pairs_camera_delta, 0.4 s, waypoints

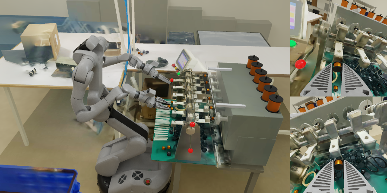R 165 71 1850, 90 34 29, -10 78 -61, 28. L 198 -122 2119, 86 51 5, -11 28 -95, 28. Camera 1341, 0 -83 -56

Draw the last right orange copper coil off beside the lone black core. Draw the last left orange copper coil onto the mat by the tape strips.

R: position x=-15 y=-2 z=+6 rotation rx=+0.6 ry=-0.5 rz=-0.1 grip=-11 | L: position x=-13 y=+1 z=+3 rotation rx=+0.0 ry=-0.2 rz=-0.1 grip=-11
